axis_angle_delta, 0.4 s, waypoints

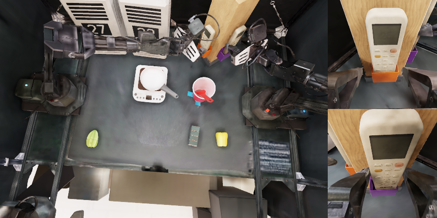R 225 -277 182, 73 50 -46, 56 -83 -1, 45. L 228 -144 156, 48 -69 -54, -82 -57 0, 68. Camera -266 -15 873, 26 1 -97, 7 -100 1

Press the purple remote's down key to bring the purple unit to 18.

right position: 0.1 0.2 2.7; rotation: 0.36 0.00 -0.93 2.3; gripper: 0.0
left position: -0.3 0.0 1.1; rotation: -0.99 -0.15 -0.03 1.0; gripper: 6.9
